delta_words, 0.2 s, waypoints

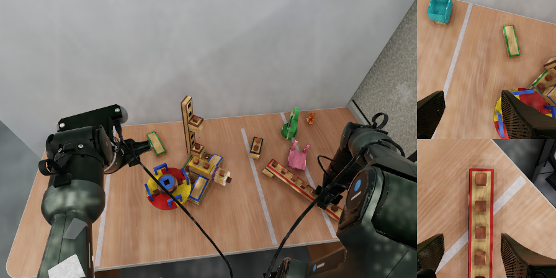R 316 594 264, 10 99 -5, -63 3 -78, 57. L -205 455 281, -16 87 47, 93 -2 36, 58. Camera 657, 0 80 60, 100 0 0

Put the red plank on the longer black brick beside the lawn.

R left 2 down 5 near 8 tipnear 1 open 1 L left 42 near 5 tipaway 1 ccw 6 tipleft 2 open 2
